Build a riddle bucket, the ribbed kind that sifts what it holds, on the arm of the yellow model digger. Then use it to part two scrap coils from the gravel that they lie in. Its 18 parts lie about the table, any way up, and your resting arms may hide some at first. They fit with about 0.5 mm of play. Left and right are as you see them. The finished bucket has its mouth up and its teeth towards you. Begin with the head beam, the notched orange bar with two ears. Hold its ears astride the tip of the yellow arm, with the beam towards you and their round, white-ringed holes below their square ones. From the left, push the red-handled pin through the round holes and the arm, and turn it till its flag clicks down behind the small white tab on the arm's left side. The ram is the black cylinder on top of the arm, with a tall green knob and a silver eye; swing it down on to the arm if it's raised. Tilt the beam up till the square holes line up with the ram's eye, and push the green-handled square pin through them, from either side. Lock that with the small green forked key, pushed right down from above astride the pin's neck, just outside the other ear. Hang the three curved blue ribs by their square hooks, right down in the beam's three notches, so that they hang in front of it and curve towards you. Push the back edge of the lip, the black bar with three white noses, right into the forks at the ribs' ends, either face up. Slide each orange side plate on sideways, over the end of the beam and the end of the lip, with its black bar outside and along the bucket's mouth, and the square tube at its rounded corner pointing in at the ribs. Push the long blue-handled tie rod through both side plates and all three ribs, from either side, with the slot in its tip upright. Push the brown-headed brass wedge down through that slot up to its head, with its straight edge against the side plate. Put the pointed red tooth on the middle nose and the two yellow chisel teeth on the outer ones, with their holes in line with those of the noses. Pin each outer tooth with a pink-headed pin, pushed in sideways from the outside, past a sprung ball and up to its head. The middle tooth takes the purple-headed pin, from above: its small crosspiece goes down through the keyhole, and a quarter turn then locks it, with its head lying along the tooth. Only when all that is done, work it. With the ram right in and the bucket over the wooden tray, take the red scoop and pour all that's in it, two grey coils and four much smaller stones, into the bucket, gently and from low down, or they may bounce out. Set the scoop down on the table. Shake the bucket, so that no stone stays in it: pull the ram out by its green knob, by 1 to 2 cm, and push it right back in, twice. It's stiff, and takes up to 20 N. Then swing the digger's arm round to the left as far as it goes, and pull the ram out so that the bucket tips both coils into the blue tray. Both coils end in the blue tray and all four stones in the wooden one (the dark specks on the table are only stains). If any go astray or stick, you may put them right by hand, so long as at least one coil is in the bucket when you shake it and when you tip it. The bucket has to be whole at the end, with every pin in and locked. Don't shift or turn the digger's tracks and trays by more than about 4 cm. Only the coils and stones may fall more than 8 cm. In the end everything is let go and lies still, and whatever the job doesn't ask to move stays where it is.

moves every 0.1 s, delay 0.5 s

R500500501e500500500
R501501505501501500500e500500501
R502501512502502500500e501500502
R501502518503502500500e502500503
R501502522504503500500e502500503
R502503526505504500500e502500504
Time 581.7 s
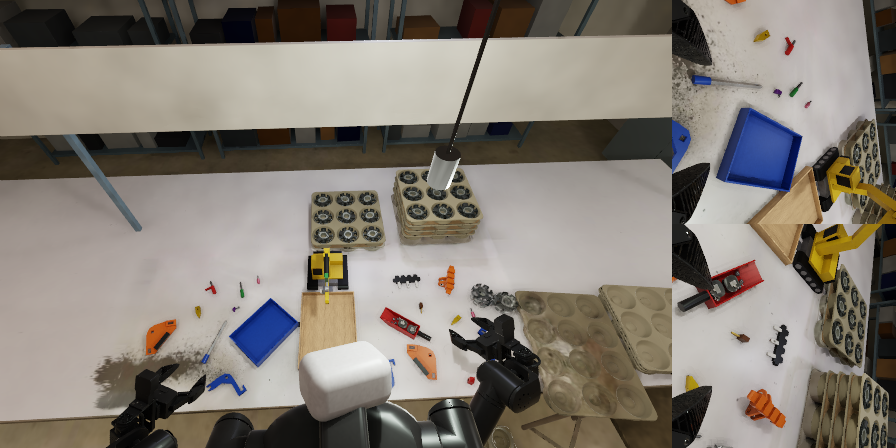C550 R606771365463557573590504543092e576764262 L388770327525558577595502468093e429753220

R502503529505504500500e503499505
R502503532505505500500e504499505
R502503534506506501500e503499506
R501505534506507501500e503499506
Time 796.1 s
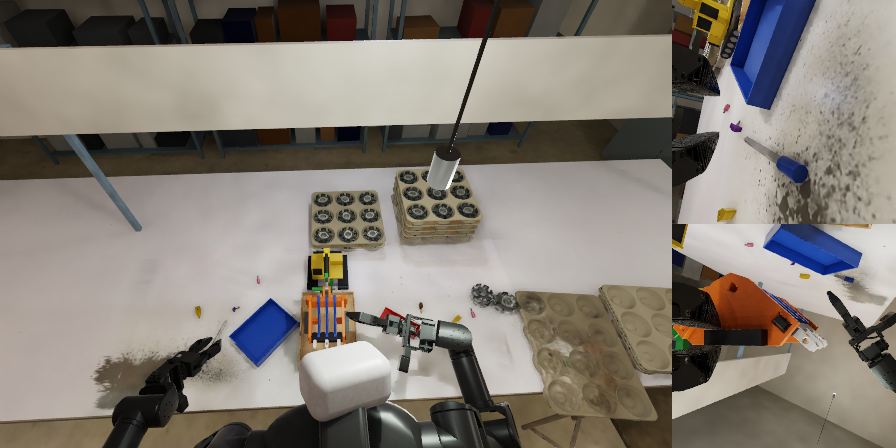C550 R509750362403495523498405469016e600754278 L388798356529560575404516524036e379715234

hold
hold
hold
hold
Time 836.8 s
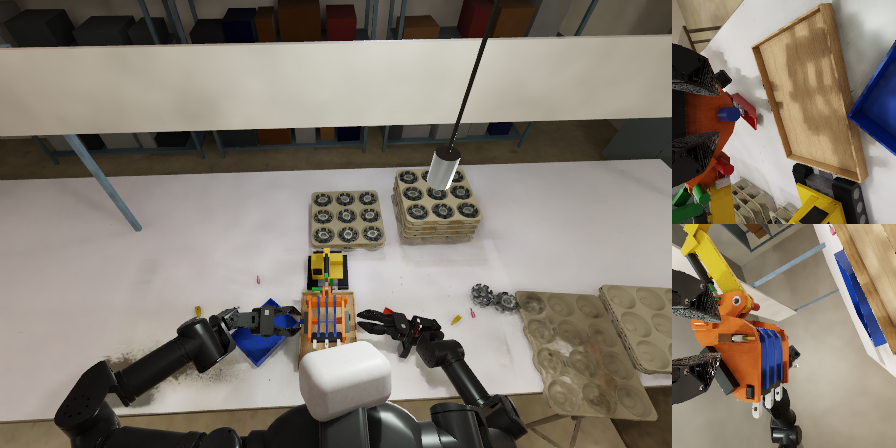C550 R519764364403477508501462407031e605749281 L470761361572564527499463593036e373697277

R520500487513496468500e535438501
R520500487512497472500e528442497
R518501488510498477500e519452495
R512501492506499486500e511470496
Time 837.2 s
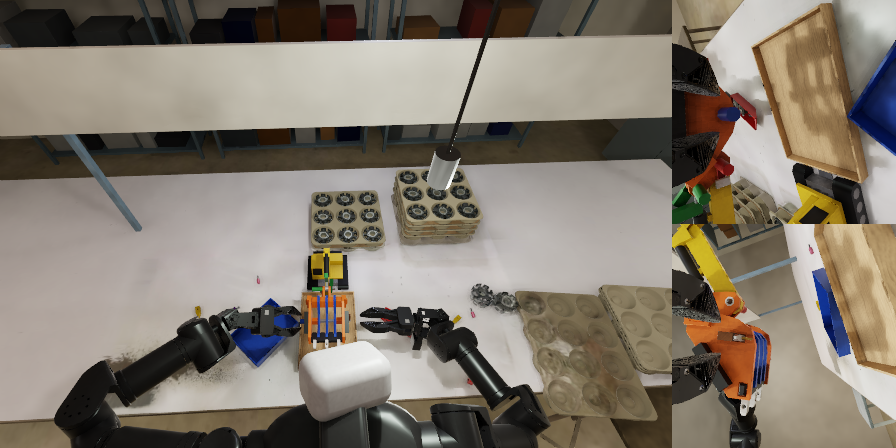C550 R522762363400505504495473404031e616737283 L470761361572564527499463593036e373697277

R505500496503499494500e504487498
R502501499
hold
hold
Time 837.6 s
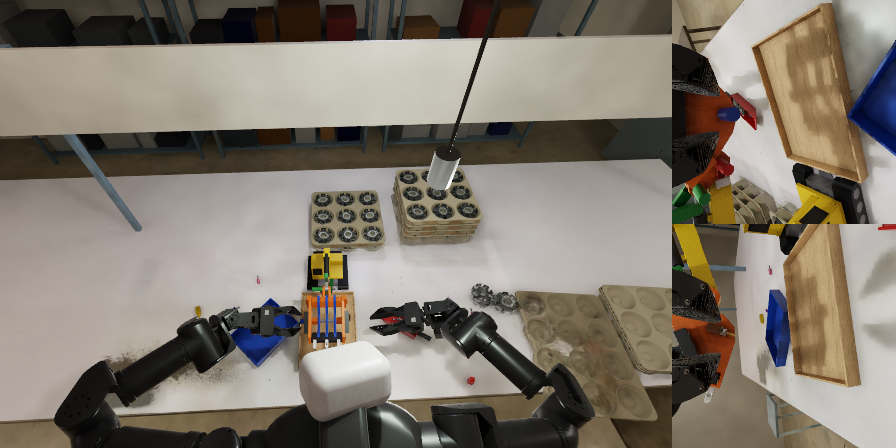C550 R530763359411545505492494400031e629716284 L470761361572564527499463593036e373697277

hold
R508511498499501496500e502495498
R531538490495504486500e505483495
R564569478491507473500e508468490
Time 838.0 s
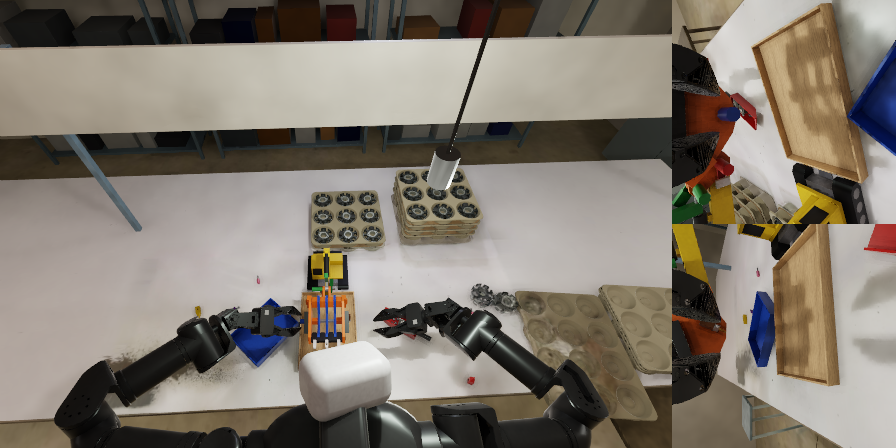C550 R532763358415552506493499400031e632709283 L470761361572564527499463593036e373697277

R600585463489509462500e509456486
R629580450489510456500e506448483
R645559443490510455500e503446482
R640534440491508459500e499450484
R615513446493506467500e496459487
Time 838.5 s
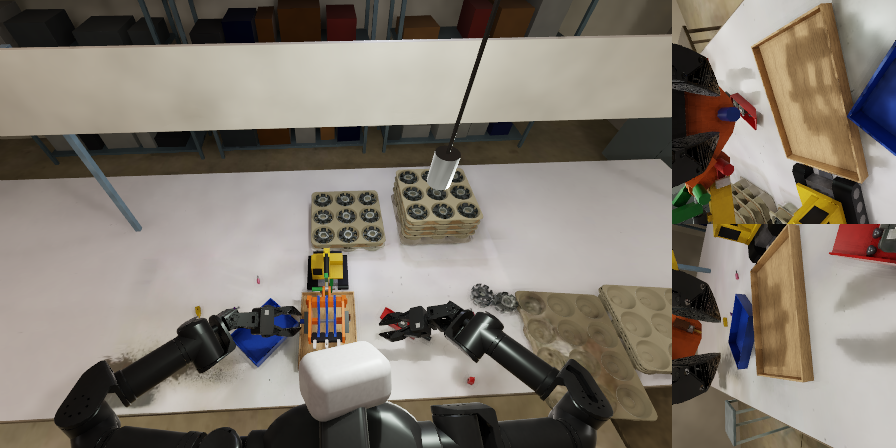C550 R541773356423564507488497401031e633704281 L470761361572564527499463593036e373697277

R572502463495503480500e497474491
R528499484498501492500e498490496
R505500495
hold
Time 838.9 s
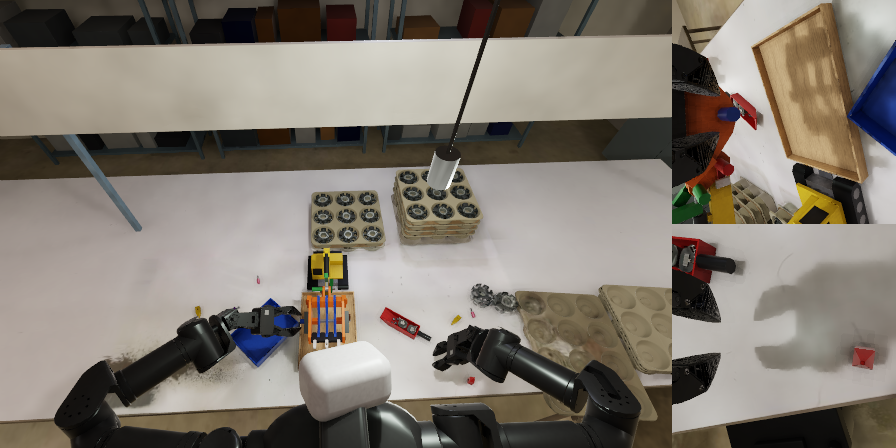C550 R595801339475597505472498404031e635685275 L470761361572564527499463593036e373697277

hold
hold
R501506500500503500500
R501512500500506500500
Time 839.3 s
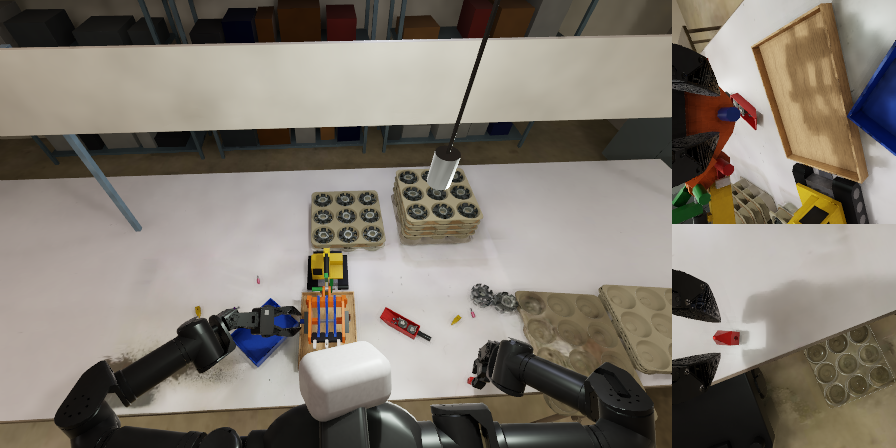C550 R620802327500600501467501405031e634676272 L470761361572564527499463593036e373697277

R500511500500505500500
R500510500
R500511501
R500511499
R500508499
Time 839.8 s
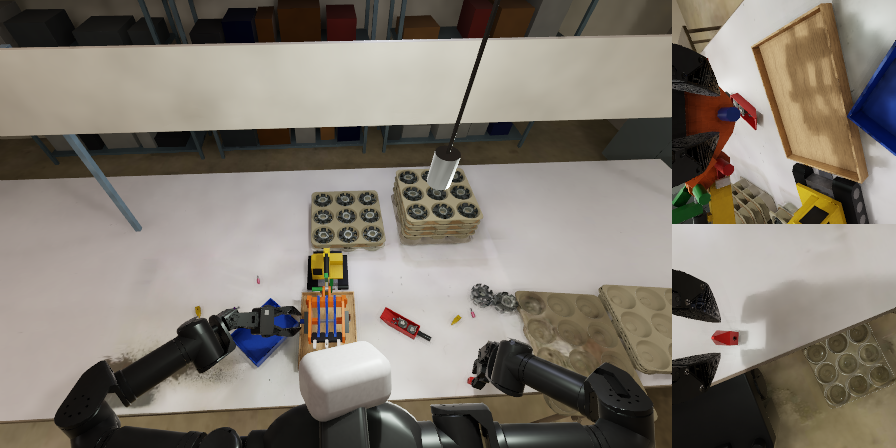C550 R620804327501600501465501406031e634677272 L470761361572564527499463593036e373697277

R500506499
R500504500
R500502499
R500501499500501500469
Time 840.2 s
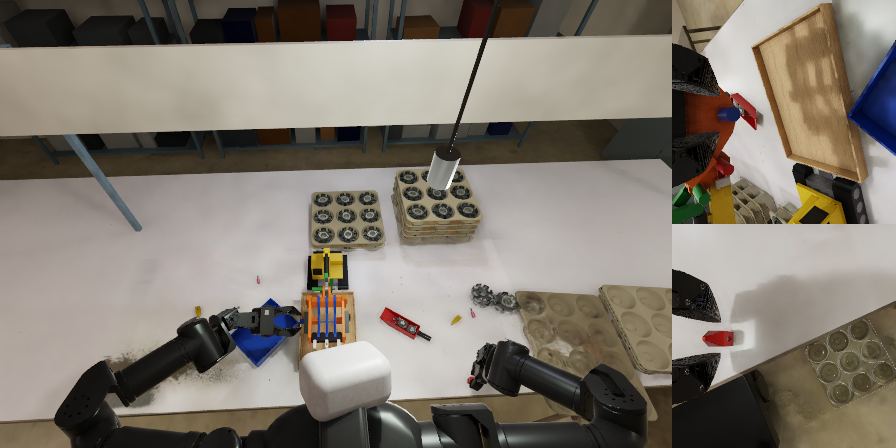C550 R620808327501600501462501408031e635680273 L470761361572564527499463593036e373697277

R500501499500501500469
R500501500499500500478
R500500500500500500484
R499500500500500500484
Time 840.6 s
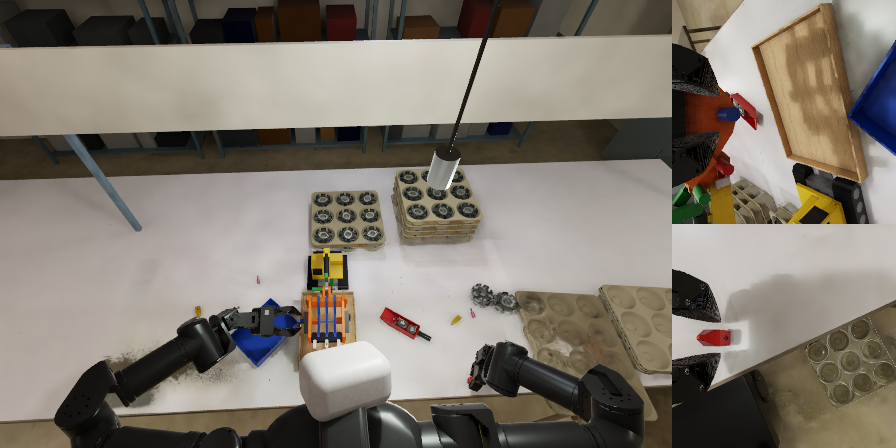C550 R620810327501600501462501408031e635682273 L470761361572564527499463593036e373697277

R499500500500500500484
R499494500
R499488501
R500486502
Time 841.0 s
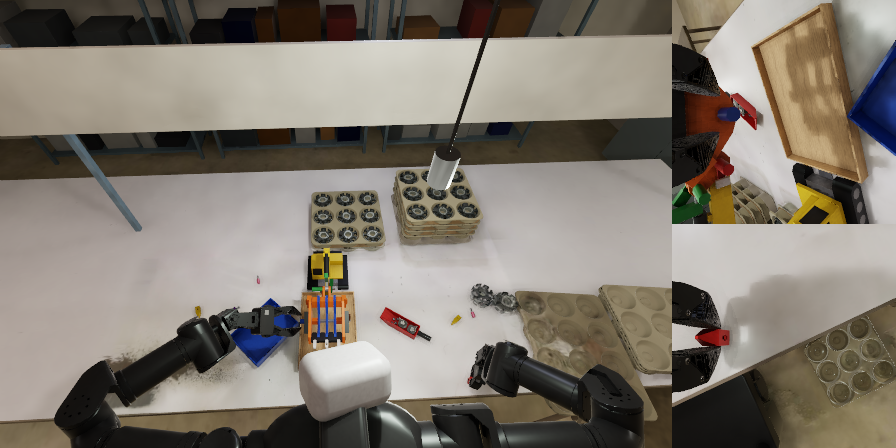C550 R621810327501600501461501408017e635682273 L470761361572564527499463593036e373697277

R499485502
R499485501
R499484502
R499490503
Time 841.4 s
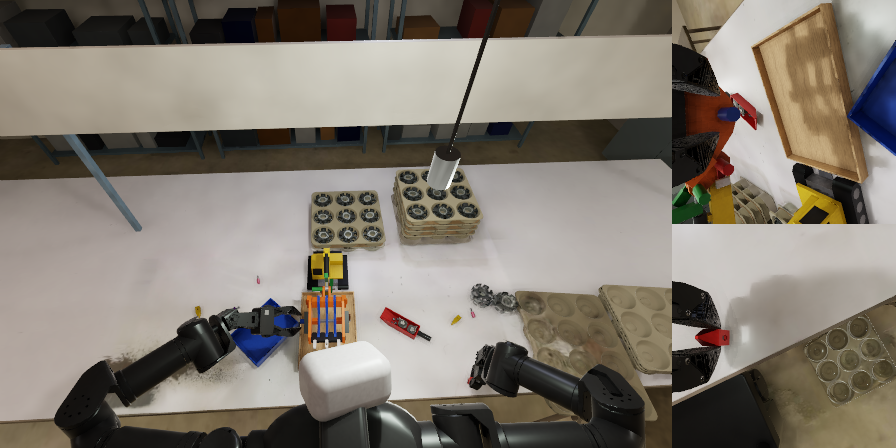C550 R620808326501600500461501408017e635681273 L470761361572564527499463593036e373697277

R499495503
R499499502
R499499501
R499499501
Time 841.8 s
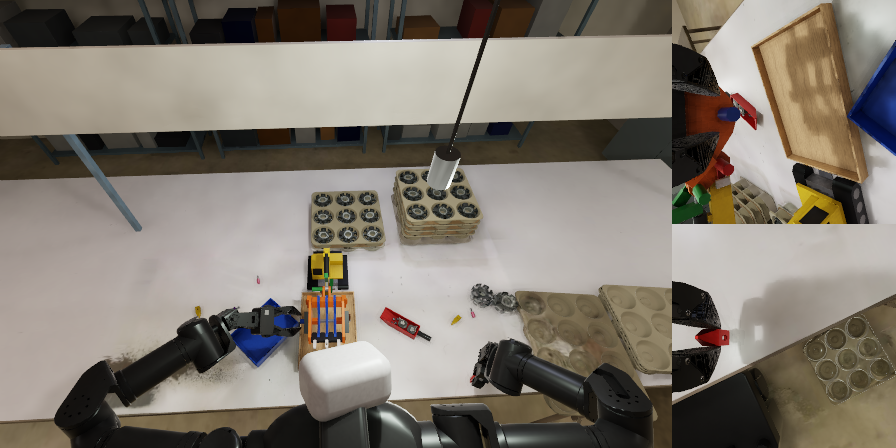C550 R621803326501600500461501408017e634677272 L470761361572564527499463593036e373697277

hold
R499500501
R499500501
R499500501
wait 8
R492500507501499502490e501503501
R470501525506499507490e502512503
R440499548513498513490e503525507
R410489569519498518490e503536512
R386472584524498523490e501546518
R370450589527498527490e497551524
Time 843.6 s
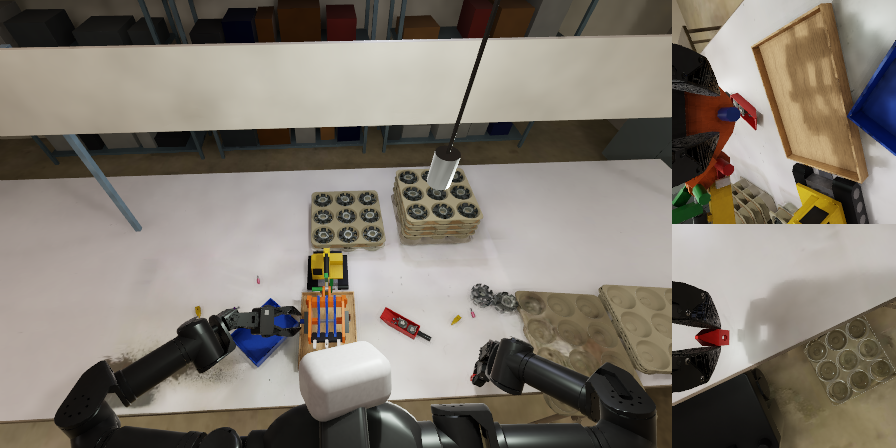C550 R620801327501600501461501408017e634676272 L470761361572564527499463593036e373697277

R419463553516498517490e496531517
R417447549516498518490e493533519
R394418558521500526490e486544528
R417434540516498520490e489531521
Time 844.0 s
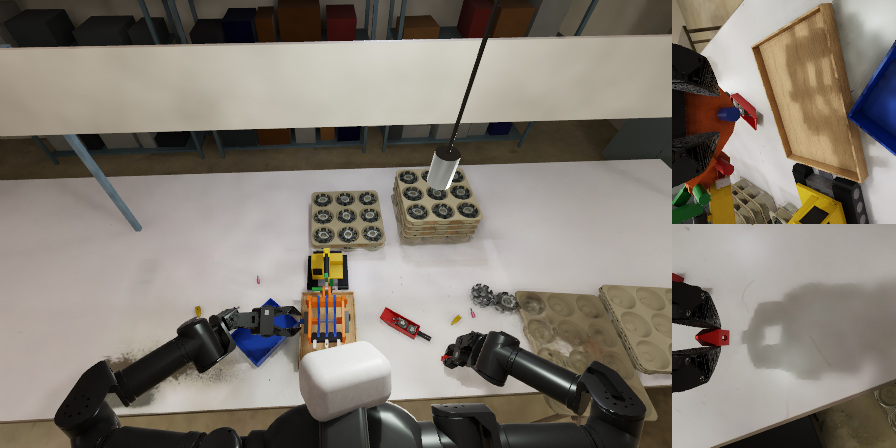C550 R592799347480596520461511408017e635686275 L470761361572564527499463593036e373697277

R428424531516499519490e486528523
R415397531518500525490e478535532
R435419518513498519490e483524524
R451422511512499517490e482519523
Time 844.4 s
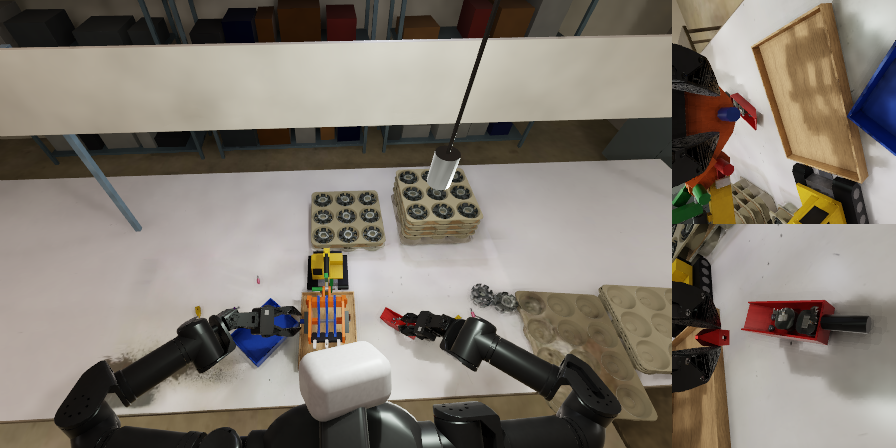C550 R551779372453577543457523413017e633702283 L470761361572564527499463593036e373697277

R447407506513499521490e476522527
R445395498513497523490e473521530
R464420495509498517490e478513523
R481452496506499510490e486507514
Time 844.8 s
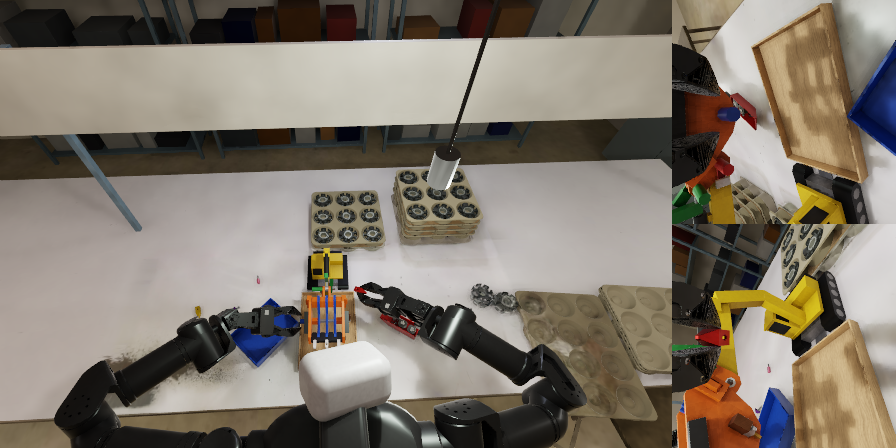C550 R518746384432547556450527417017e625716294 L470761361572564527499463593036e373697277

R493480498503500504490e495503505
R499495500
hold
hold
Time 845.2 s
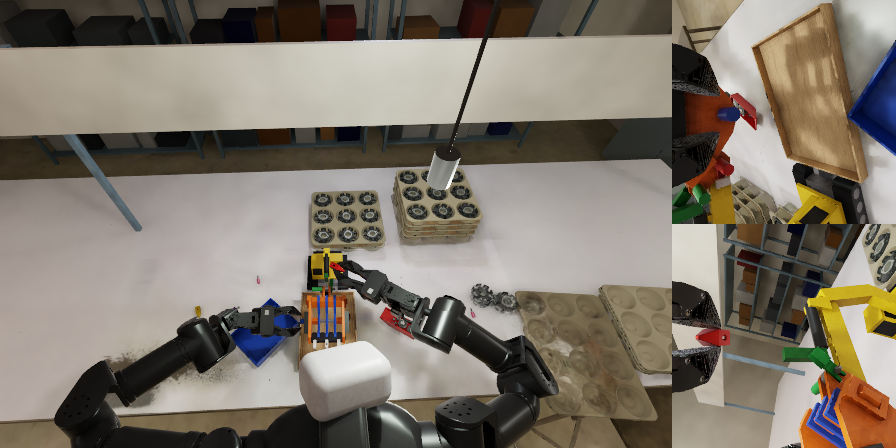C550 R498712385422518560445524420017e617723304 L470761361572564527499463593036e373697277

hold
R498503502499501501490e496504501
R493514506494503503490e486515505
R486531510489506504490e473528508
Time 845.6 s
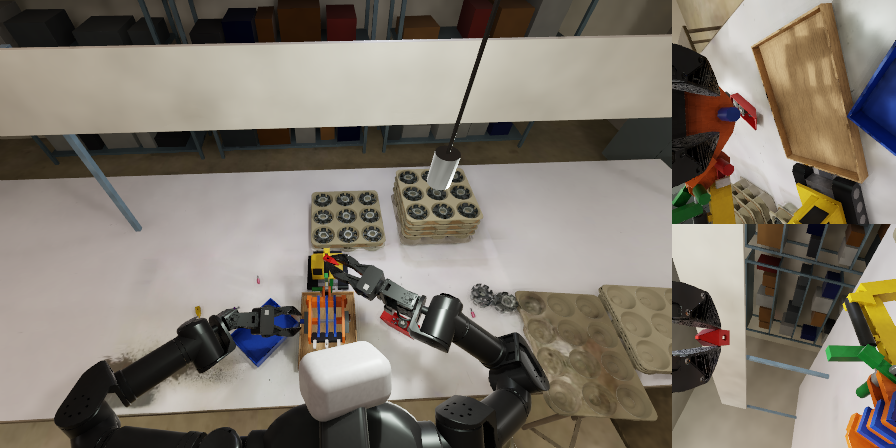C550 R495703384421511560444524421017e613726307 L470761361572564527499463593036e373697277

R478542510485507504490e460537508
R471550505482507504490e451541506
R467551498482506503490e448539502
R467548492484504502490e450534498
R471538489487503501490e458526495
R481524491491502500490e473515496
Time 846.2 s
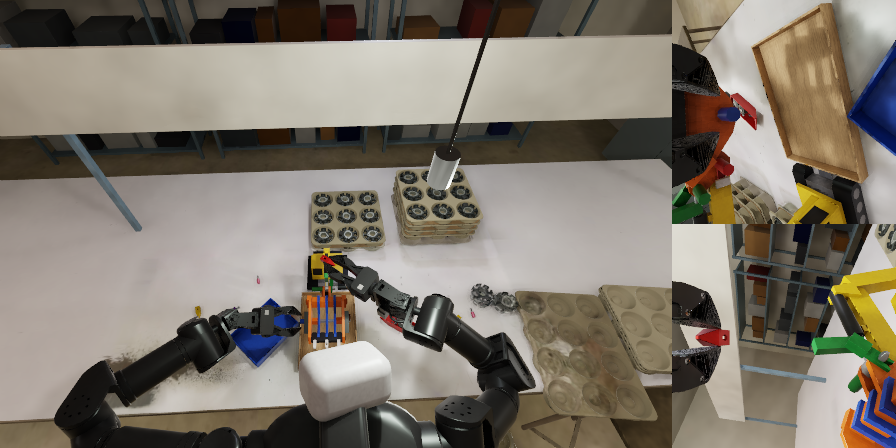C550 R492711387424514564438514423017e606732308 L470761361572564527499463593036e373697277

R491510495496500500490e489506498
R498503499
R500502499
hold
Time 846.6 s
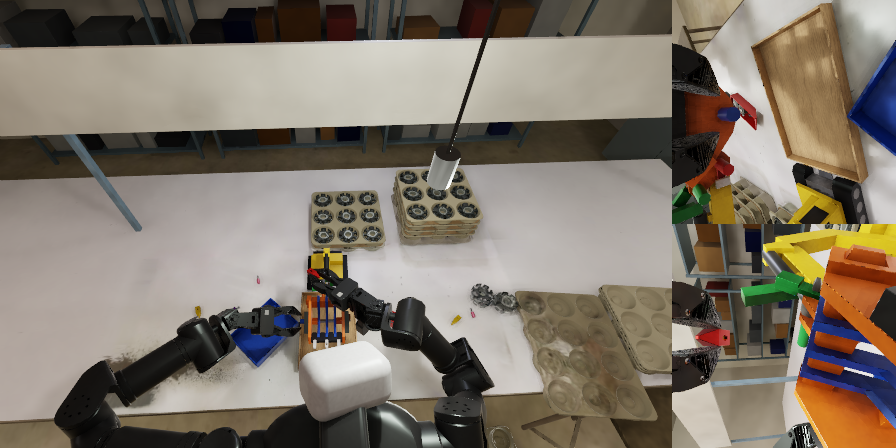C550 R480729387429527566431495428017e588746309 L470761361572564527499463593036e373697277

hold
hold
hold
hold
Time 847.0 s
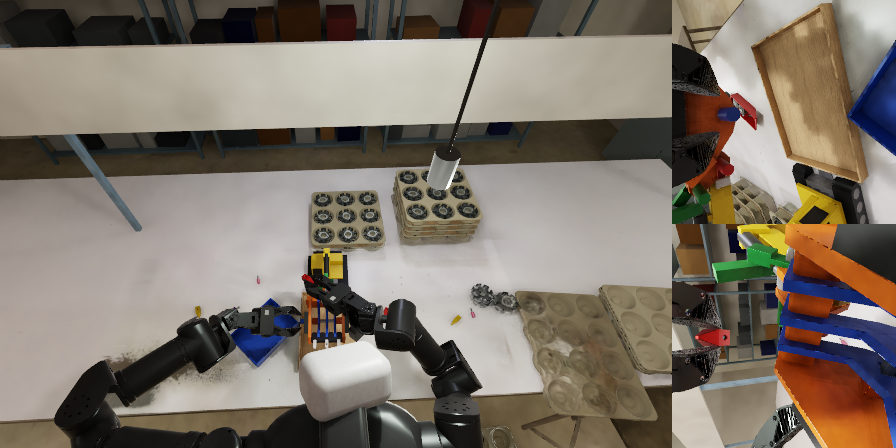C550 R476733385430530565430492429017e581749308 L470761361572564527499463593036e372697276

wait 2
L497498502500497499500e499498497
L490492506498492496500e497495489
L480485511497485491500e495493478
L469478518497477486500e494493468
L460472523496471481500e495496459
L452469526495466477500e497503455
L447469527495464473500e500513453
L448471524496465471500e504522455
L450477520496467471500e506526461
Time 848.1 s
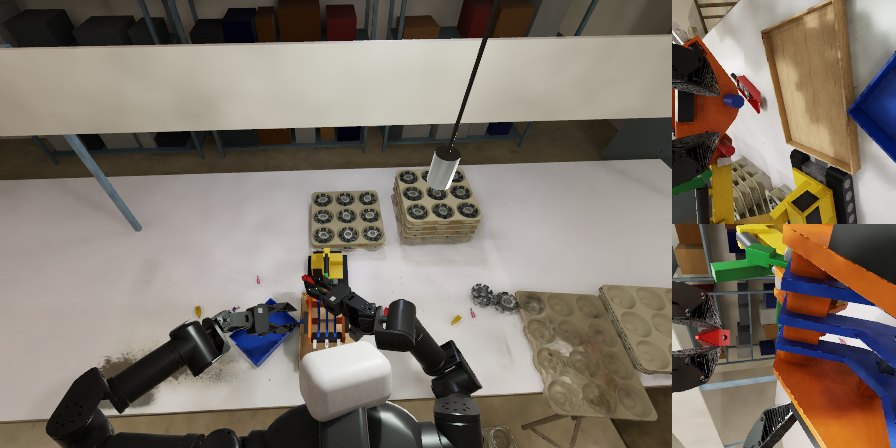C550 R476733385430531565430491429017e581749308 L466756364573557537480466592036e372696271

L459484514495473473500e508527470
L470492509496480478500e508524479
L483496505498488487500e506516488
L494499501499496495500e503507495
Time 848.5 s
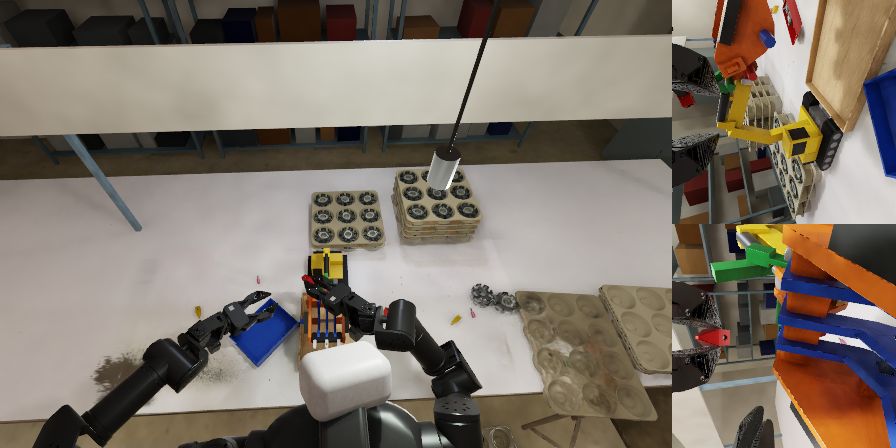C550 R476733385430531565430491429017e581749308 L446744374564536568431488572036e371698255

L499498500
hold
hold
hold
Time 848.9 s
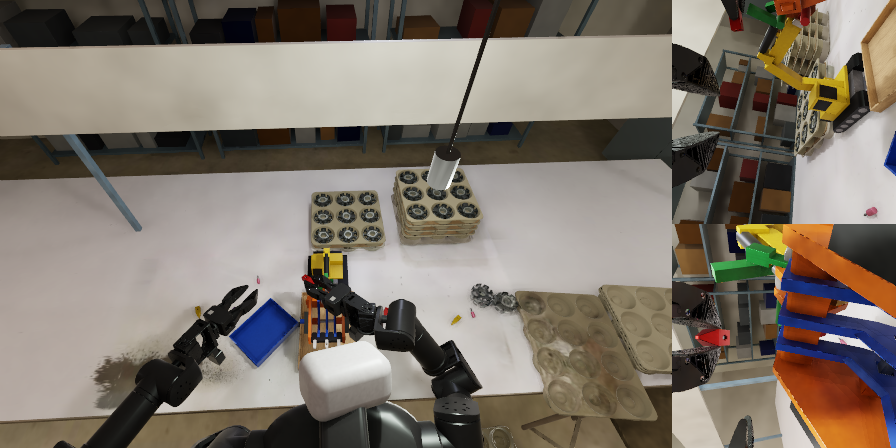C550 R476733385430531565430491429017e581749308 L431738380546521586412518543036e374706244

L496498502500497497500e501504497
L487496503499490490500e505513491
L477496504497483480500e512526484
L474498504494477469500e519540480
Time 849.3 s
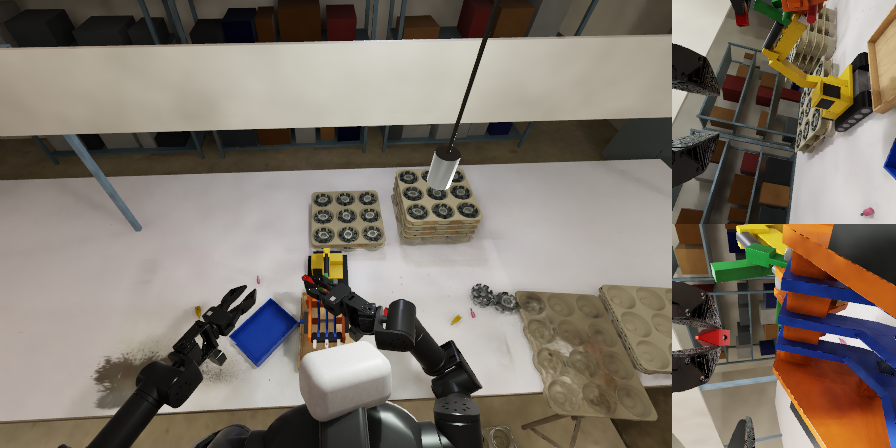C550 R476733385430531565430491429017e581749308 L430738380545521587411520542036e375708242

L479504504491475461500e528553483
L498511503489478454500e537563490
L525515505487484449500e545568502
L558513506485493447500e551567515
L588501506485503449500e554561526
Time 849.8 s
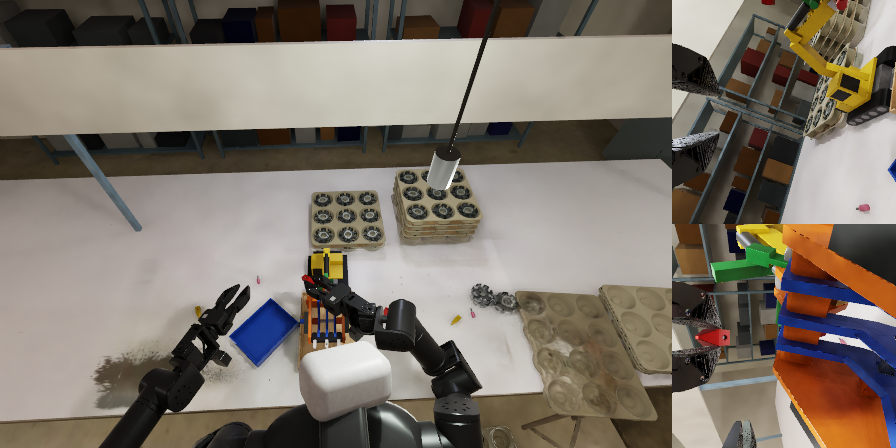C550 R476733385430531565430491429017e581749308 L422736381532516593411539524036e378716239

L605484502487512455500e553551534
L605471497490516463500e548539536
L587467493493516473500e538527531
L557475493497511484500e524515521
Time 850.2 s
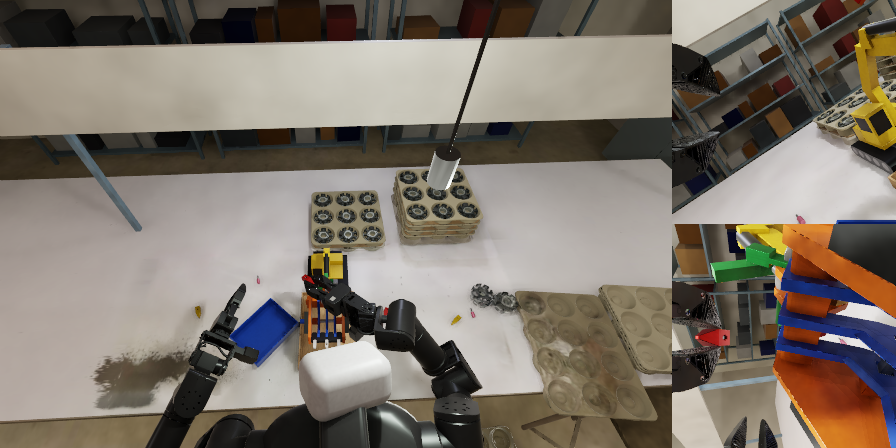C550 R476733385430531565430491429017e581749308 L424743383515518597453588491036e393739237

L523488497500504494500e510506509
L506498499
hold
hold
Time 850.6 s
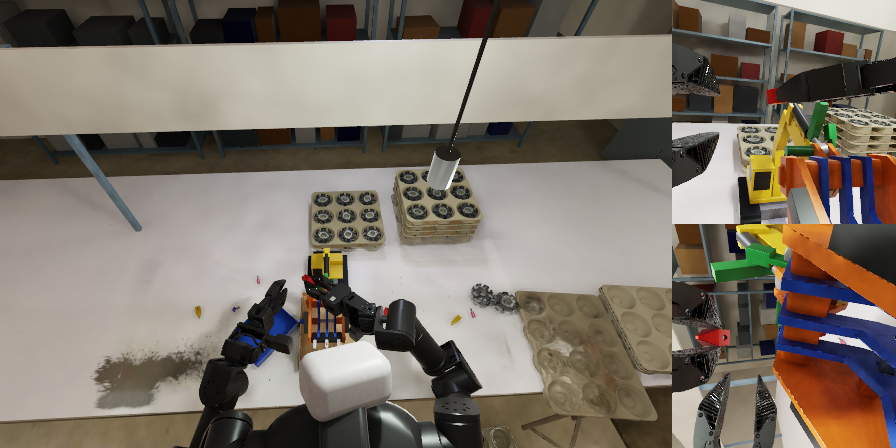C550 R476733385430531565430491429017e581749308 L462738384541520589507597475036e411757248

hold
L502500503
L503500505
L504502506
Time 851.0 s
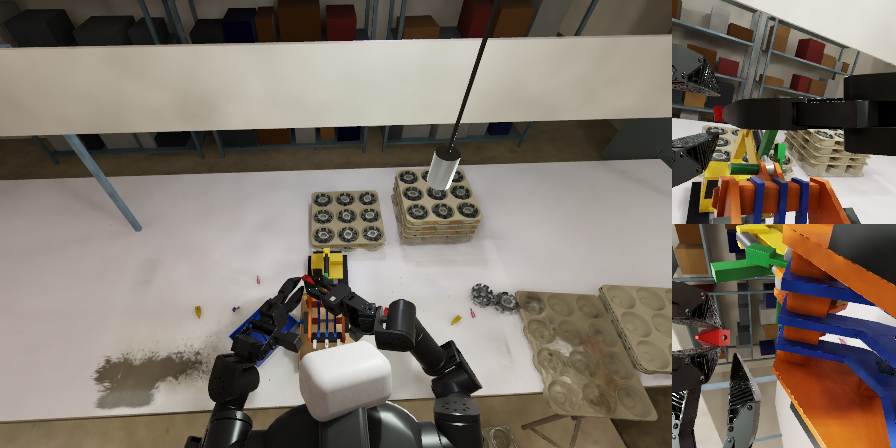C550 R476733385430531565430491429017e581749308 L472733383548517586514595474036e416760252

L503502505
L503502504
L502502504
L502502503
L502502503
L502502503
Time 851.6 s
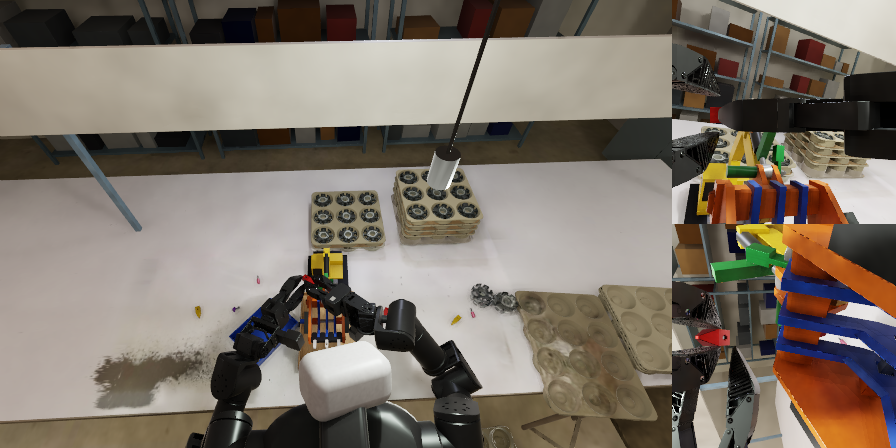C550 R476733385430531565430491429017e581749308 L473733384548516586514595474036e417761254

L502502504
L501501504
L502501504
L502502504
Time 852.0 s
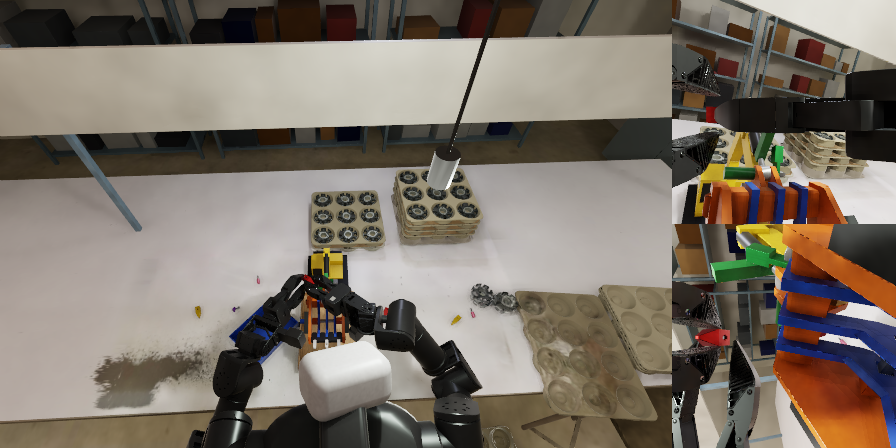C550 R476733385430531565430491429017e581749308 L474733386548516586514595474036e418761256

L502502503
L501502503
L501501503
L502501503
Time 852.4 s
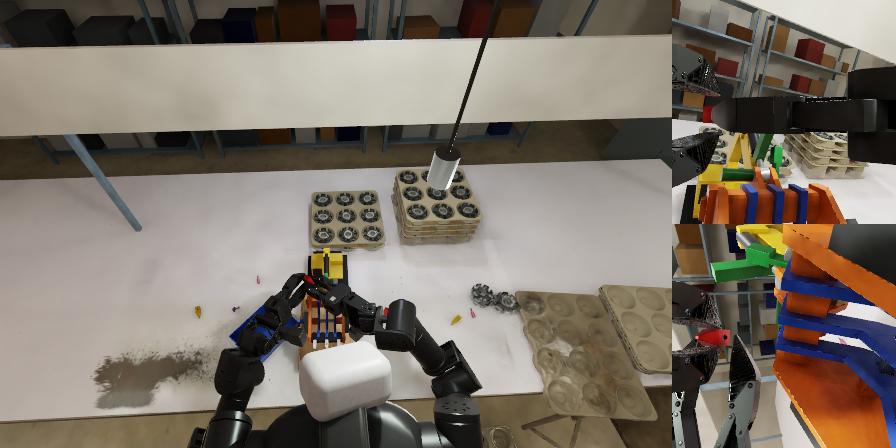C550 R476733385430531565430491429017e581749308 L474734387548516586514595474036e418761257

L502501503
L501502502
L500502501
L500501500499500500465
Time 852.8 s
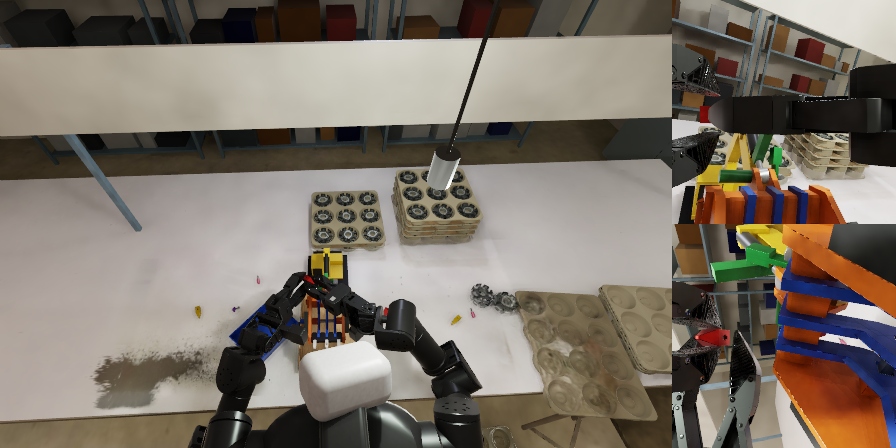C550 R476733385430531565430491429017e581749308 L475734388548516586514595474036e418762258

L500501500499500500465
L500500500500500500474
L500500500500501500484
L500500500500501500484
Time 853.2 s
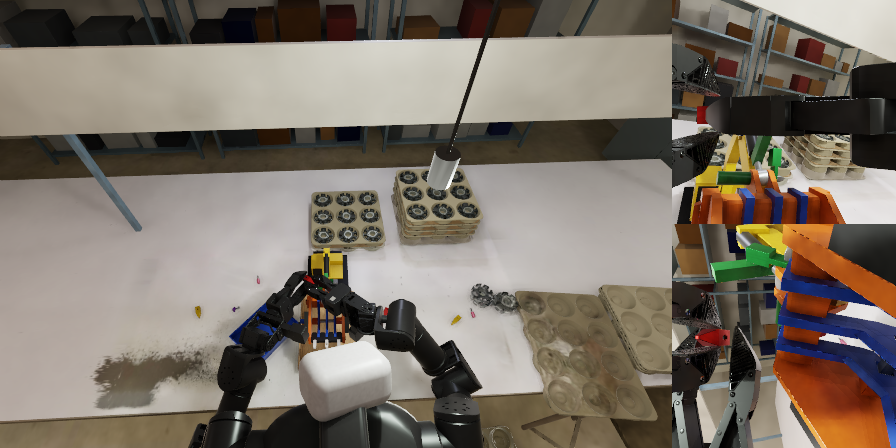C550 R476733385430531565430491429017e581749308 L475734389548516586514595474036e419762259

L500500500500500500484
hold
hold
hold
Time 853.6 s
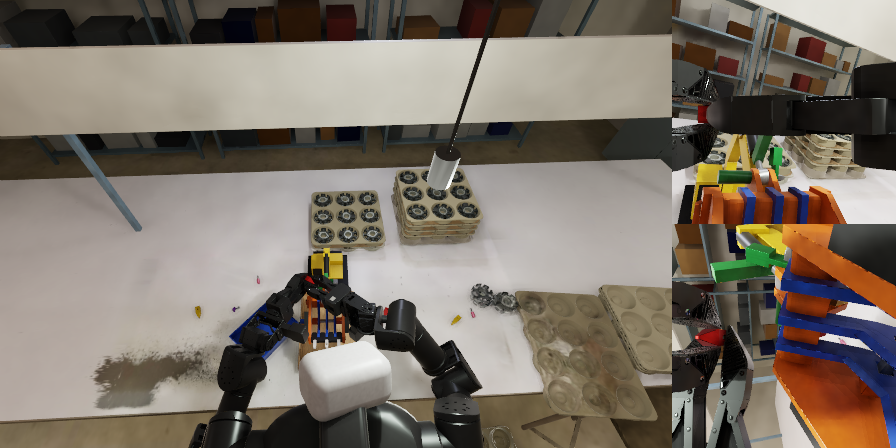C550 R477733385430531565430492429017e581749308 L475734389548517586514595473017e419762259

hold
R500501500500500500521
R500501500500500500521
R500501500500500500519
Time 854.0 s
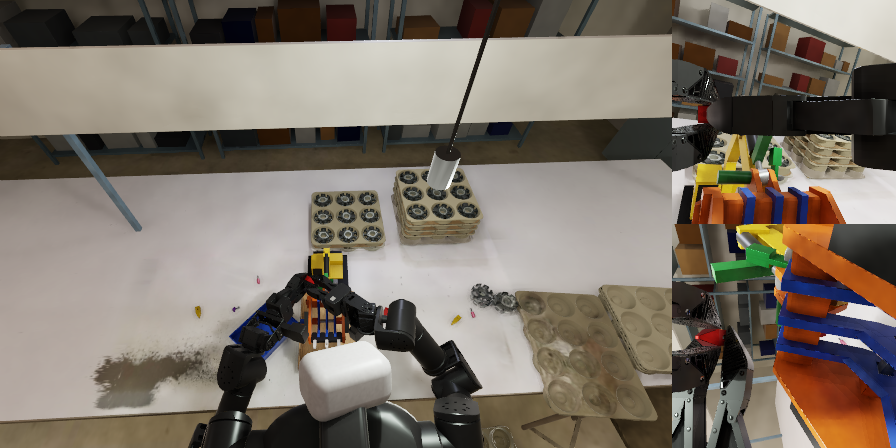C550 R477733385430531565430492429017e581749308 L475734389548517586515595473017e419762259

R500500500500500500508
hold
hold
hold
hold
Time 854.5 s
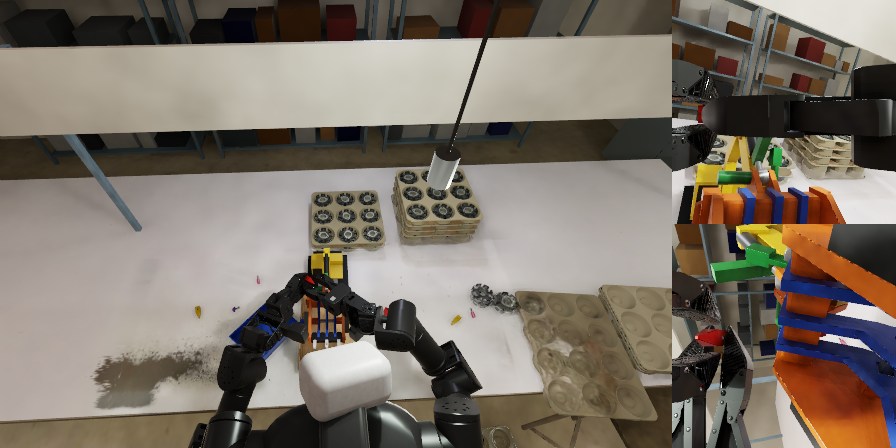C550 R477733385430531565430491429032e581749308 L475734389548517586514595473017e419762259

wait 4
R507497494e505501496
R520491482e513502490
R524489480e515502488
R515493490e509501492
R505498498
hold
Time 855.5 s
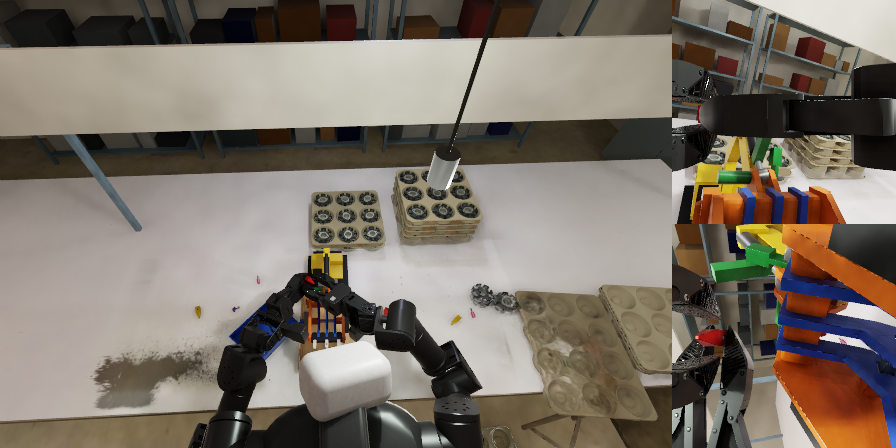C550 R477733384430531564431491429036e582749308 L475734389548517586514595473017e419762259

hold
hold
L493495501502501501490e493497501
L474479503506502504490e476489503
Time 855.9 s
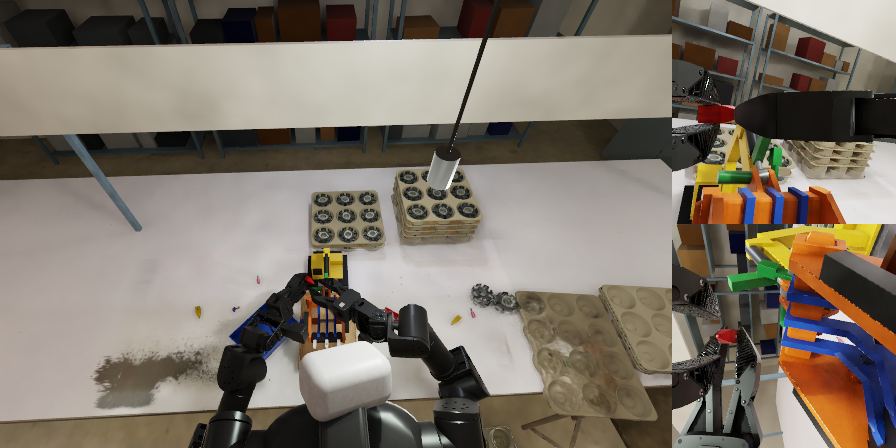C550 R483730378430531564431491429036e586750305 L475734389548517586514595473017e418762259

L450456504512502508490e456478506
L439431500517503511490e445468508
L445416492520504513490e445461508
L460418486519504512490e454462507
L477442487513503508490e470473504
L490474494506501504490e487487502
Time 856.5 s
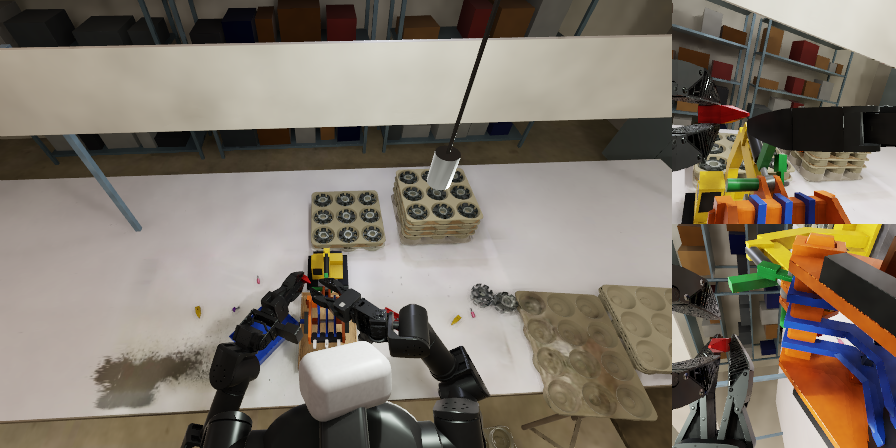C550 R483730379430531565430491429036e586750305 L470729389551514585511597477017e413759260

L497493499
hold
hold
hold
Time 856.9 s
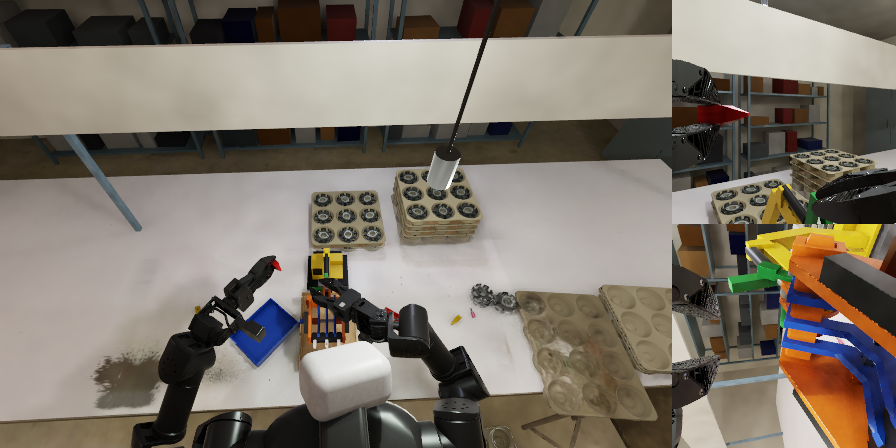C550 R483730379430531565430491429036e586750305 L453700384555502583497600500017e394746262

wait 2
L509500496501503500490e498497501
L535504486502511500490e493493502
L568513469502522499490e488486504
L588521449500530497490e484480505
L590527431497534493490e482476505
L579528418493534490490e481474504
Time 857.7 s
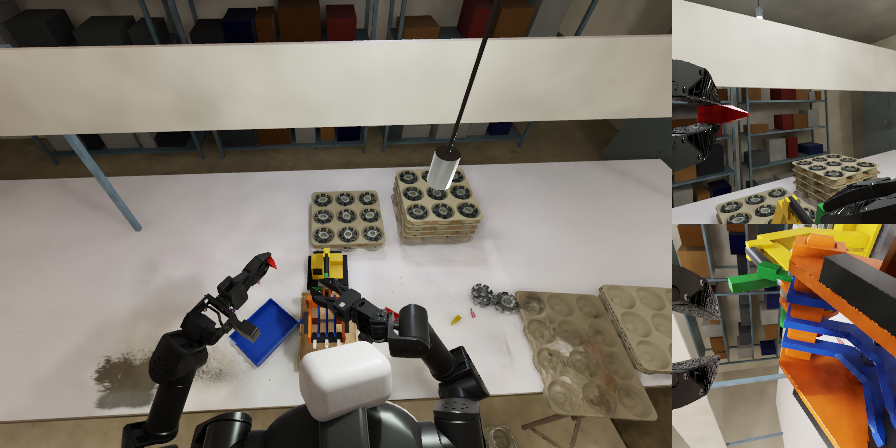C550 R483730379430531565430491429036e586750305 L452696383556500583494600504017e391743262

L560526416489531488490e483474503
L540520425487526488490e485476502
L523515442487519490490e489480502
L511509465491511494490e493487501
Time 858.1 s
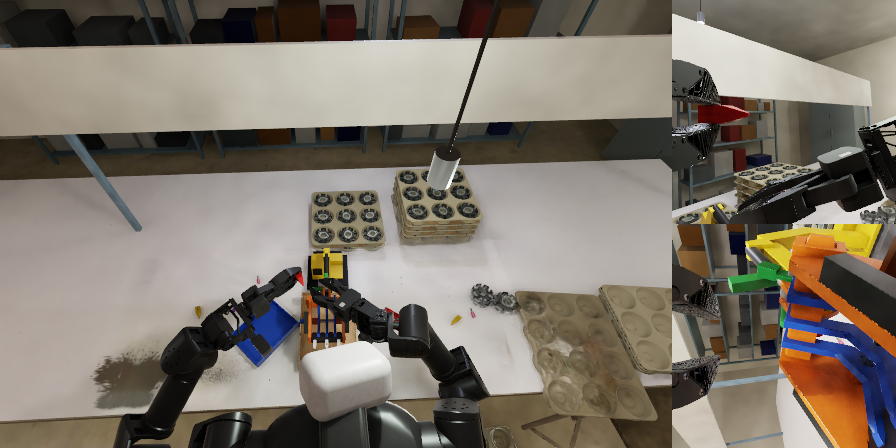C550 R483730379430531565430491429036e586750305 L479699369579494561501600508017e386737263

L504505485496505498490e497494500
L501502496
hold
hold
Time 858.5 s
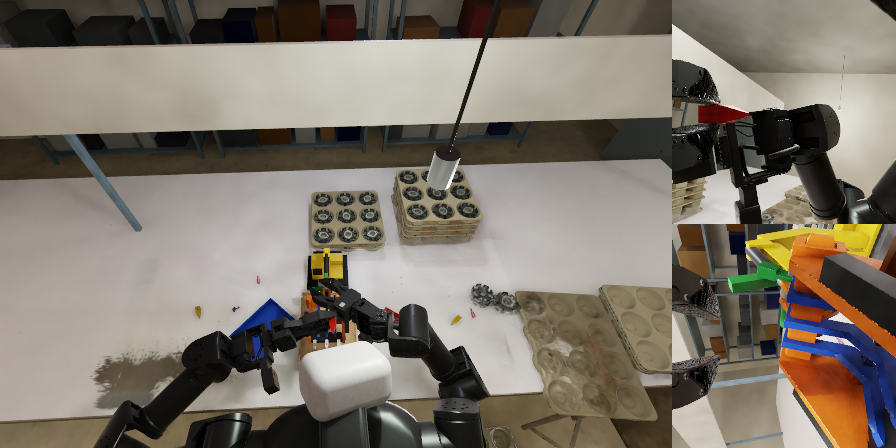C550 R483730379430531565430491429036e586750305 L501706339595483526520598492017e380728264

hold
L500513503497499501490e499499499
L497546508492498506490e497495499
L491586511486497513490e495490498
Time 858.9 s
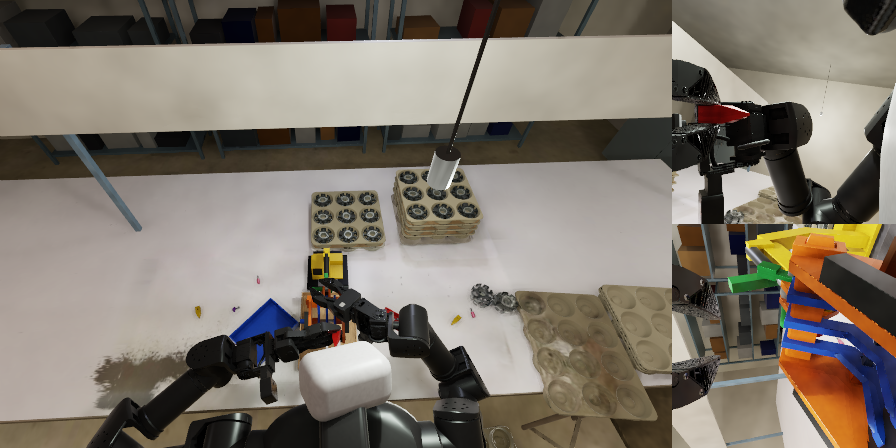C550 R483730379430531565430491429036e586750305 L503708333596481521522596486017e379725264

L484610505483497516490e494487498
L480607496484497516490e494488498
L483575491488498512490e496491498
L491533495494499505490e498496499
L498509498
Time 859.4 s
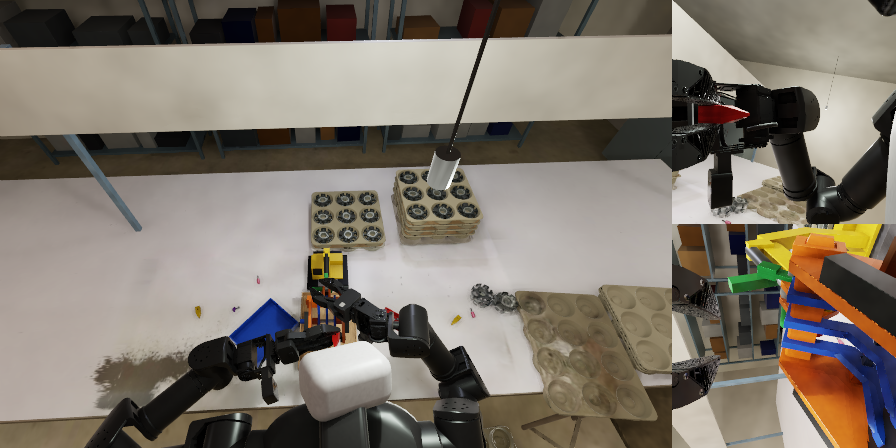C550 R483730379430531565430491429036e586750305 L502720335596488523517596479017e378724264

hold
hold
hold
L500501502
